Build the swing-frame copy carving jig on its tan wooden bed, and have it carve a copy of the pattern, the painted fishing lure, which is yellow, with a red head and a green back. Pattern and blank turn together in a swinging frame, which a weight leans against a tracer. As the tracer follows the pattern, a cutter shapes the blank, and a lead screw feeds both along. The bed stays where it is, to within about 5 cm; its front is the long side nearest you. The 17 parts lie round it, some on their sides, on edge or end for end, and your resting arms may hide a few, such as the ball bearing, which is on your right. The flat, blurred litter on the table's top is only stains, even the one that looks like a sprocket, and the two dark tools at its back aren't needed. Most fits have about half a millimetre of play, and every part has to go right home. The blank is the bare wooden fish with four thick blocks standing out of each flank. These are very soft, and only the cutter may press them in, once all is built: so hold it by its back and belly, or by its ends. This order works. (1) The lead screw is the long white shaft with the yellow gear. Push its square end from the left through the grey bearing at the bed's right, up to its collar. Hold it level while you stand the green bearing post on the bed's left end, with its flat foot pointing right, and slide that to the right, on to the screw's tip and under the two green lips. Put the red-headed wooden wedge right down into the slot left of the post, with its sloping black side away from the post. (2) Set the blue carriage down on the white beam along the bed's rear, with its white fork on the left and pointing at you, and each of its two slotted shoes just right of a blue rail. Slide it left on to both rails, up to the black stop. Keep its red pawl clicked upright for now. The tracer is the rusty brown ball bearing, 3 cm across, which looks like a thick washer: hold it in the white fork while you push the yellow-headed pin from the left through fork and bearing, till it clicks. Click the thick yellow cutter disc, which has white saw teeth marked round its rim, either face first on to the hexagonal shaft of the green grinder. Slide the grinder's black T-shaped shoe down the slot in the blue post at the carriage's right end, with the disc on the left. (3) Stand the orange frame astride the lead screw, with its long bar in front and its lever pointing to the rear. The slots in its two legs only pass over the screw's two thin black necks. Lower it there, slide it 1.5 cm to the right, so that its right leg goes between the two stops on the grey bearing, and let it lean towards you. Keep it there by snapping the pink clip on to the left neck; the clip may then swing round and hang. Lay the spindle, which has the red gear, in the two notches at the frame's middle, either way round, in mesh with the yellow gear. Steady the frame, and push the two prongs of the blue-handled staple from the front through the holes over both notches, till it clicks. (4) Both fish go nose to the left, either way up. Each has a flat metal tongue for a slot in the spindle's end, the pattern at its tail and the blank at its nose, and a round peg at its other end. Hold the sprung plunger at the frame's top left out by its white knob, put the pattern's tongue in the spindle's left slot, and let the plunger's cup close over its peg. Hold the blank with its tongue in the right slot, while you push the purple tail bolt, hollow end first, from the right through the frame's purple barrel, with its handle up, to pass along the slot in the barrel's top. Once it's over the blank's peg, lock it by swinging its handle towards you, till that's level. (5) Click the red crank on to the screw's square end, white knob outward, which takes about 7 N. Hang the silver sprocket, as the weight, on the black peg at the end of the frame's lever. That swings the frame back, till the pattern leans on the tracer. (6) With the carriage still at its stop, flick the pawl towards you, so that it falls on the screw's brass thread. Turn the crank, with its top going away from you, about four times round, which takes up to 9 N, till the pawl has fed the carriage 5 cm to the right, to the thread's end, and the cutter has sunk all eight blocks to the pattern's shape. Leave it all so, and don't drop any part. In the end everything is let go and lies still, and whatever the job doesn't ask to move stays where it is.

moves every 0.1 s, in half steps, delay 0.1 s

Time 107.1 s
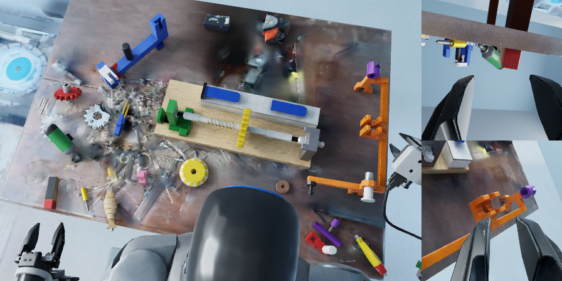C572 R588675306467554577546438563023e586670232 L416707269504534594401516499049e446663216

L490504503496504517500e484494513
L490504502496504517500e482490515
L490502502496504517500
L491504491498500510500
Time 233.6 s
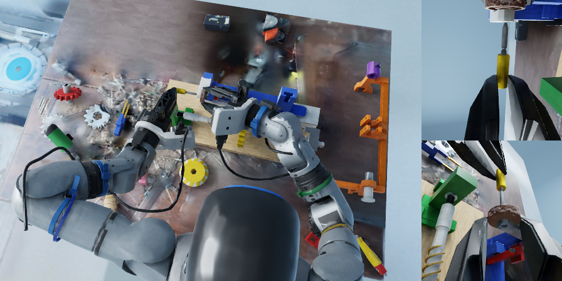C572 R497681331418531549513428568028e557682272 L482681333540516590499599483009e436645274

L506498499
L506498499
L506498499
L506498499500502498491
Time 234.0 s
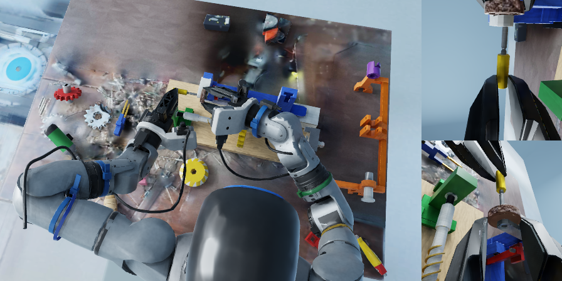C572 R497681331418531549513428568028e557682272 L483681333540516590499599483009e436645274

L506498499
L510498498
L512500498500498500491
L512500498
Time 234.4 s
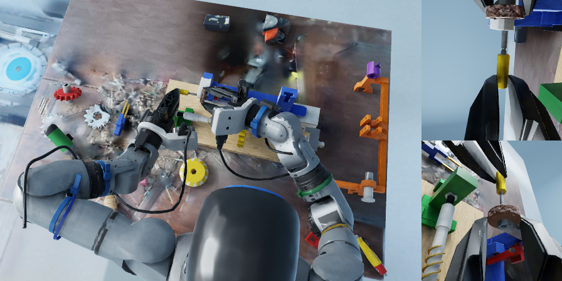C572 R497681331418531548513428568028e557682272 L484681333540516590499599483009e437645275

L512500498
L510500498
L510500498
L512500498
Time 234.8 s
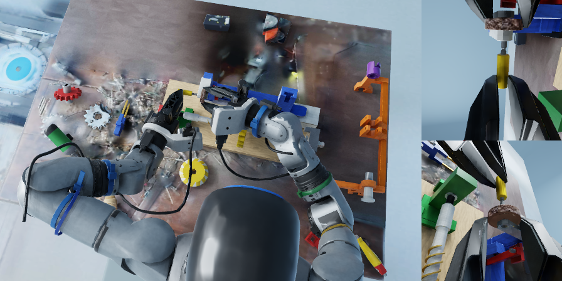C572 R497681331418531549513428568028e557682272 L485681333539516591499599483009e437646277

L514500498
L512500498
L510498498
L512498498
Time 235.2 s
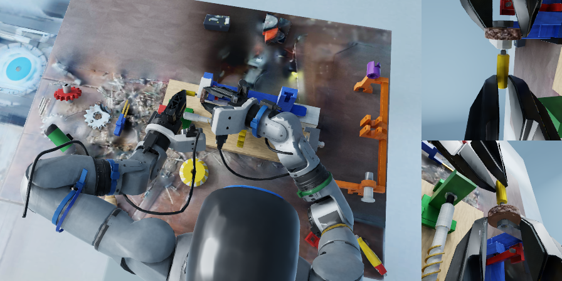C572 R497681331418531549513428568028e557682272 L487681332539516591499599483009e438646278

L512498498
L506498499
L506498499
L506498499
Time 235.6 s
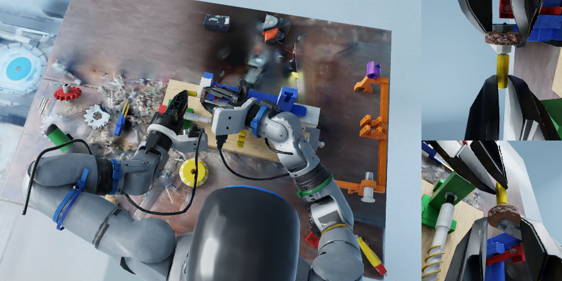C572 R497681331418531549513428568028e557682272 L488681332539516591499598483009e439647279

L506498499
L506498499
L506498499
L506498499
L506498499
L506498499
L506500499
L504498499
hold
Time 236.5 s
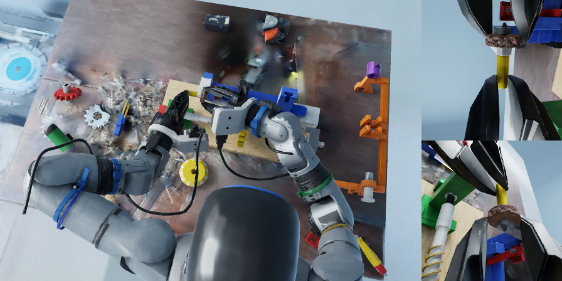C572 R497681331418531549513428568028e557682272 L488681332539516591499599483009e439647279

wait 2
R496498499498498502490 L506498499502504498491
R493496497 L512498496502506498491
R491496495 L516496496501506496492
R489496494500496502490 L519496493501508496491
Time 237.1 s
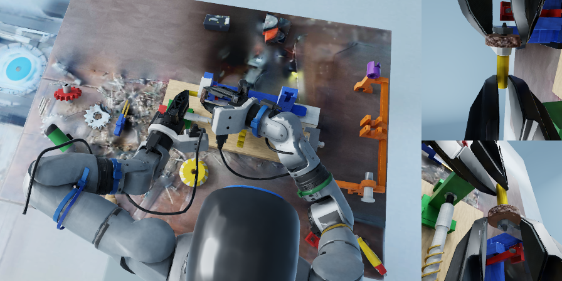C572 R497680331418531549514428568028e557682272 L488681332539516591499599483009e439647279

R489496494 L517496493501506496491
R489496494 L515496494501506496491
R491496493 L515496494501506496491
R491496493 L515496494499506496491
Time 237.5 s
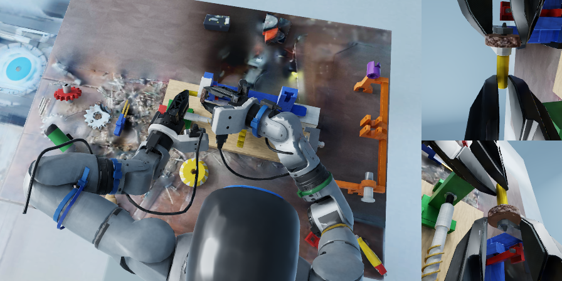C572 R497680331418531549514428568028e557682272 L488681332539516591499599483009e439647279

R491496493 L515496494499506496492
R493498495 L511498494
R495498497500498502490 L508498497500504498491
R498500498 L506498497500502498491
R498500500498500500490 L502500500
L504500499
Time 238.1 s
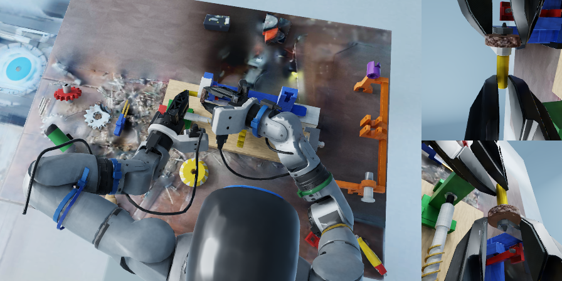C572 R497680331418531548513428568028e557682272 L488681332539516590499599483009e439647279

L504498497
L504498497
L504498497
L504498497
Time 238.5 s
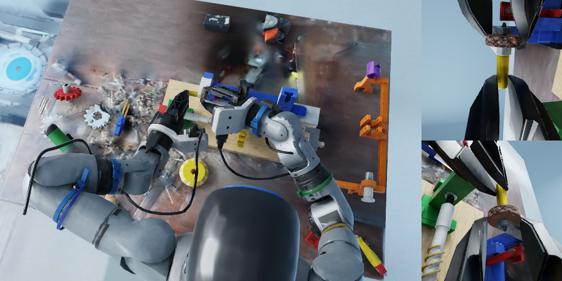C572 R497681331418531548513428568028e557682272 L488681332540516590499598483009e439647279

L504498497
L504498497
L506498497
L506498497
L504498497
L506498497
L506498497
L504498497
L506498497
L506498497
L506498497
L506498497
L506498497
L506498497
L506498497
L506498497
R500500500500500500514 L504498499502502500514
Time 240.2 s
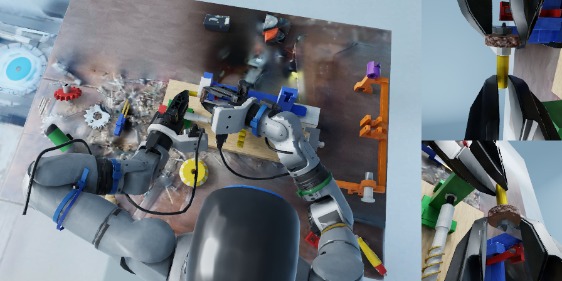C572 R497680331418531548514429569028e557682272 L488681332539516590499598483009e439647279

R500500500500500500512 L504498499502502500512
R500500500500500500508 L504500499500500500509
R504502501 L490504503499496504500
R504502501 L488504504499494504500
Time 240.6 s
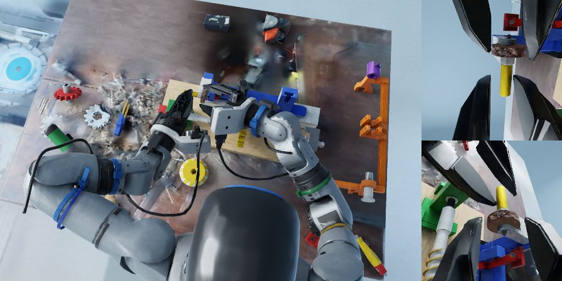C572 R496680331418531548514429569039e557682272 L490680331543515589500599484020e439647279

L486506504499494504500
L486506504499494504500
L488506504
L488506504
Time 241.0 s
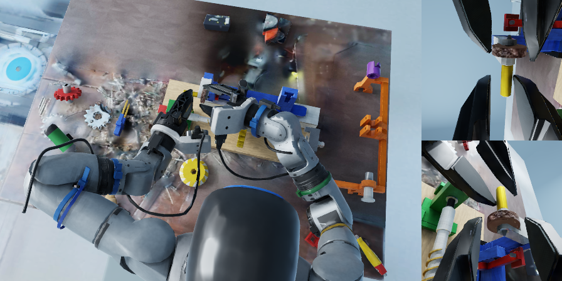C572 R496680331418530548514429569039e557682272 L490680331542515589500599484020e439647279

L488506504
L488506504
L488506504
L490504503
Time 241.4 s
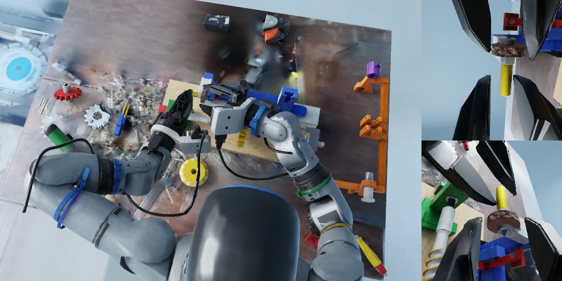C572 R496680331418530548513429569039e557682272 L490680331542515590500599484020e439647280

L492504503
L494502503
L494504503
L494502503
L494502503
L496502501
L496502501
L496502501
L496502501
L496502501
L496502501
L496502501
L496502501
L496502501
L496502501
L496502501
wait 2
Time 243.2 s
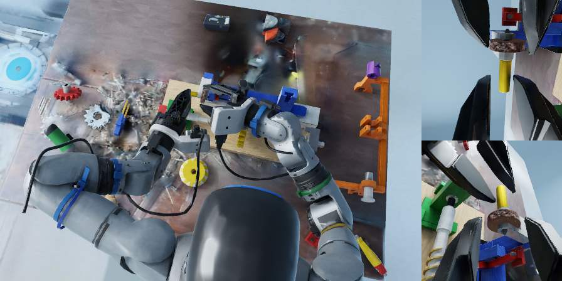C572 R497680331418531548514429569039e557682272 L489680332540516590499599483020e439647279

hold
L476496486
L451490471502498500500
L448472492512492496500
L469460519519490493500
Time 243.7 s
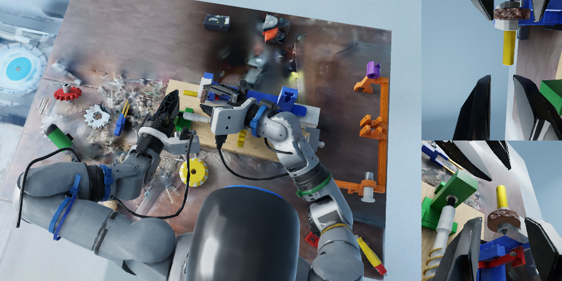C572 R497680331418531548514429569039e557682272 L482678330537514592499599485020e436645274

L484464531517490495500
L480456541521480493500
L479450550524474488500
L474450553526468486500
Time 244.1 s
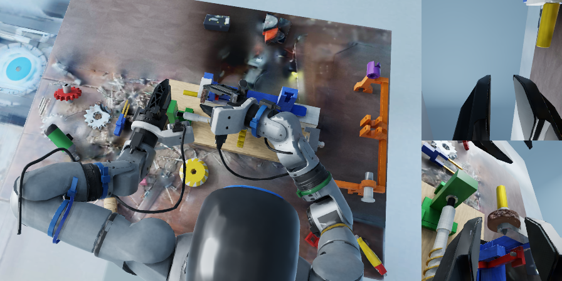C572 R497680331418531548514429569039e557682272 L479672335530502595504600496020e436644274

L469452547526464484500
L467458537523462480500
L466464529523462476500
L463474520520464475500
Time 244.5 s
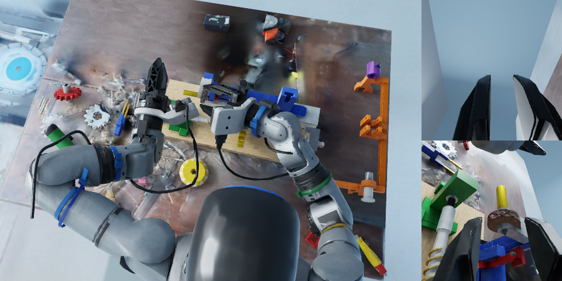C572 R497680331418531548514429569039e557682272 L475665343511486598513598512020e440647281

L462478514520464473500
L463482508518466469540
L464486501517468467540e507540509
R524492488 L461492496517472463529e504544501
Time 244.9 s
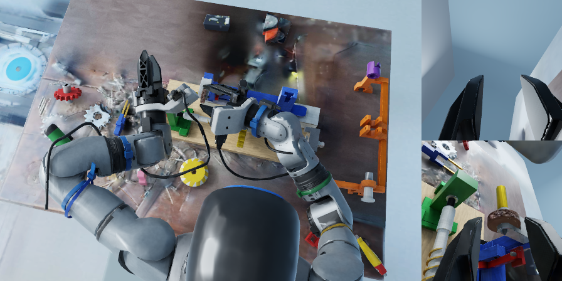C572 R497680331418531548514429569039e557682272 L469664345488477597524594525042e443652285

R549484474 L463488494521472462509
R549472466507492493500 L464482491522474460500
R531462465514484488500 L464492487520476460500
R510468470521478479500 L459486484522476460500
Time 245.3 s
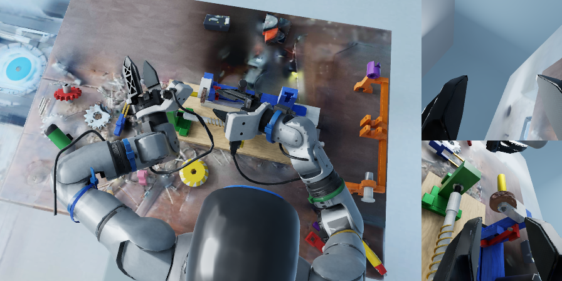C572 R504679327418533547510427568039e562682269 L463667343467477592538586535061e443662283

R496472472523474476500 L459480484526476460500
R490480475524472474500 L459488482522478460500
R490488473524472472500 L456494478520478460500
R490494473524472470500 L458502476518480459500
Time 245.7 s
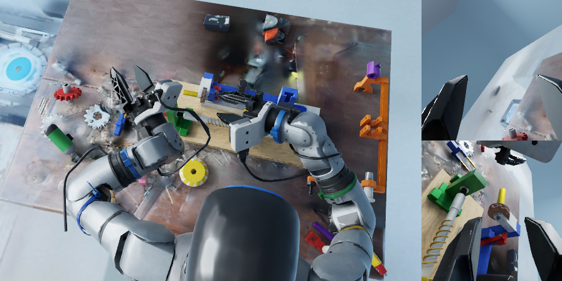C572 R504673323416538539490418557039e566678271 L457669340449479584551572548061e445674279

R490496475524474470500 L462506474518482457500
R490498475524472470500 L460508474516484457500
R492500475524474470500 L459512472515486455500
R494502475524474470500 L461516470513488453500e515538463
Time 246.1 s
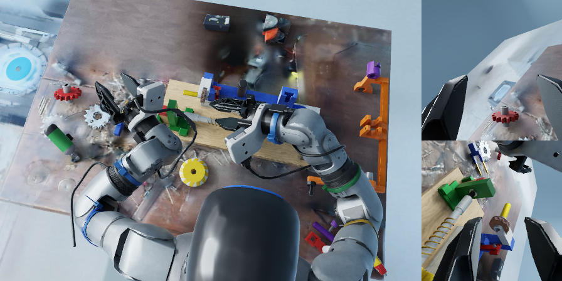C572 R502672318418547532467415541039e567673274 L449672335436488576559555559061e447681273

R494504477524474470500 L463522469511488452500e522542460
R492504475526474470540 L461520470509488456500
R494506477524474470540 L457518470508490458500
R496510476524474470530 L461528470505494455500
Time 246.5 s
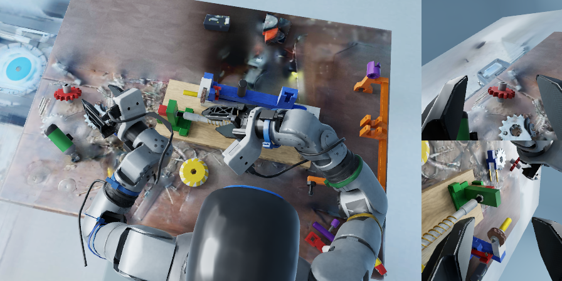C572 R500672313422557526447418520061e568669277 L442678330428504569566535567061e449687266

R497510478524474472511 L463532467505494453500e523530462
R495512479524474472500 L463534467501494453500e529530465
R495512479524476470500 L458534464497494454500
R495516479524476470500 L454534465494496458500
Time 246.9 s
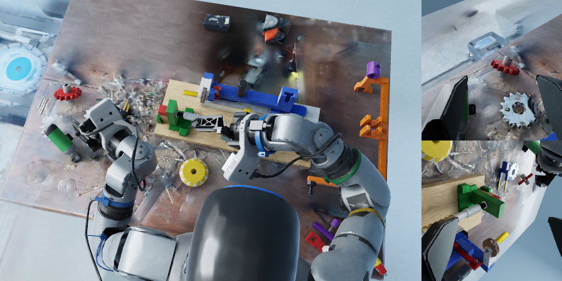C572 R499673309428566523432427498081e567665280 L434684324427525564568516571061e452691259

R497518478524476470500 L458544464491498455500
R495520479524474472500 L458548464485498458500
R495522479526474472500 L458554462479498459500
R495526479526474472500 L460552466472496464500
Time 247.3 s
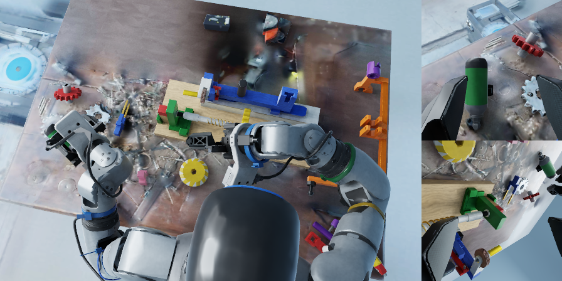C572 R498676304437574522423441477081e566662282 L425692317433546558567504574061e451691255

R495528481526476470500 L463548469469494470500e479484509
R493532481524476470500 L479530481477498481500e487490510
R495534483524476470500 L495516493488502490500
R496542484524476470500 L504502499
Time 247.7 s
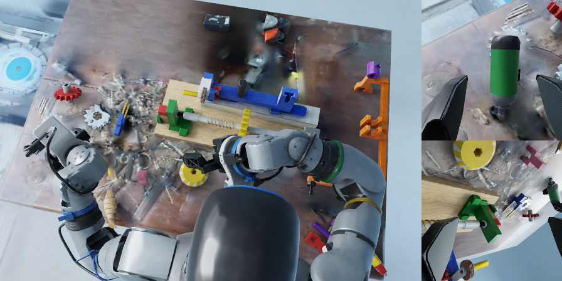C572 R496681300446581524420460456081e563660284 L418699312439564547564505576061e448689255

R498546484526476472500 L507498503
R496556484526476472500 L507496505
R498560488524478472500e479500507 L507496505
R499546494517486479500e485496506 L507496505
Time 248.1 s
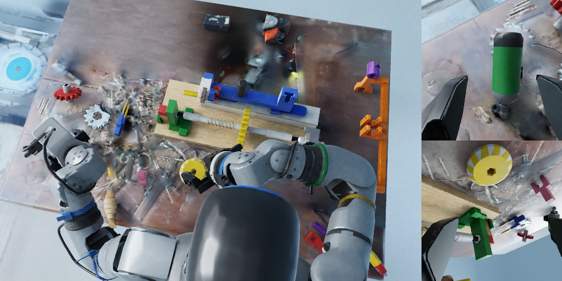C572 R495689296455585529424481439081e559660285 L418699311440566546564505576061e448689255

R502540498514490486500 L507496505
R498536498509494491500 L507496505
R498534500509494493500 L507496505
R498530502507496493500 L507496505
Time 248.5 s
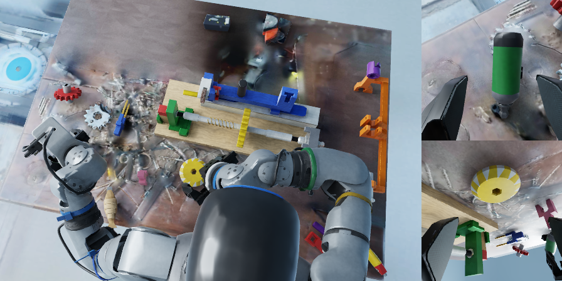C572 R495696294461586532428492431081e557661286 L418699311440566546564505576061e448689255

R501524506505498493500 L505496505
R499520504505498493500 L505498503e493494493
R501518504503500495500 L502498502e493494491
R501516504503500495500
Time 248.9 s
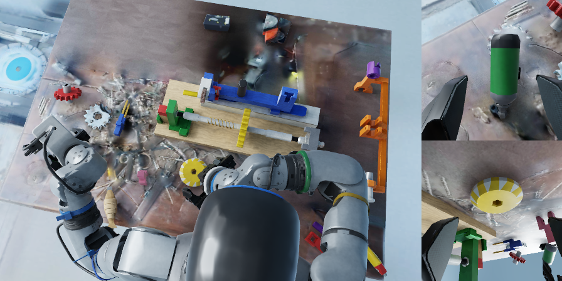C572 R494700293463586534430498429081e555662285 L418699312440565547565506576061e447688255

R501514506 L505500503
R499514506504500497500
R499512504
R501508504
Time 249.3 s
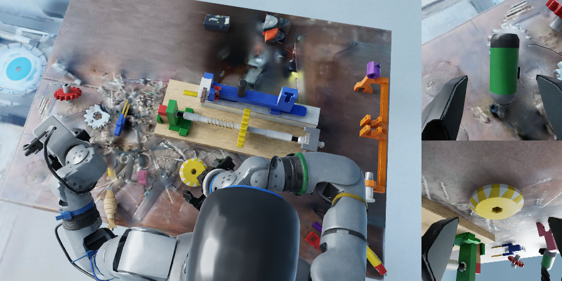C572 R494702293464587535431500428081e555663285 L419699312441565547565505576061e446688255

R501504504
R499502504
R499502506
R499502506
R499500504
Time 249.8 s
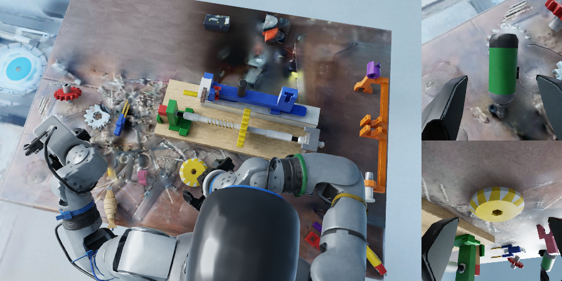C572 R494703293464586535431501427081e555664285 L419699312441565547565505575061e446688255

R501500504
R501500504
R497506509
R496510513502506500500
R494514515504508499500
R495514517504510499500
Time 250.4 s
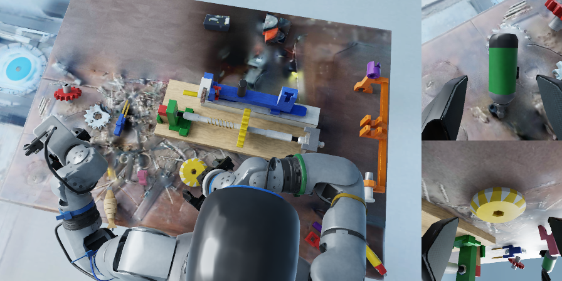C572 R494704293464586536431501428081e554664285 L419699312441565547565505575061e446688255

R495512517502510500500
R496508515502508500500
R498504510500506500500
R499502508
